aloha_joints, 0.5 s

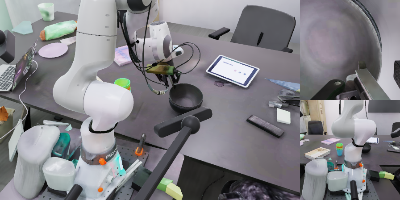R joints -2 18 -8 -133 -21 157 16, 543 -108 118, 11 -19 -98, 13 98 -18, 35. Camera -571 -378 899, 75 26 -61, 33 -95 0
[-0.026, 0.320, -0.146, -2.313, -0.366, 2.748, 0.282, 0.40]

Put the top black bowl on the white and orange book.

[-0.028, 0.368, -0.155, -2.308, -0.372, 2.793, 0.290, 0.40]
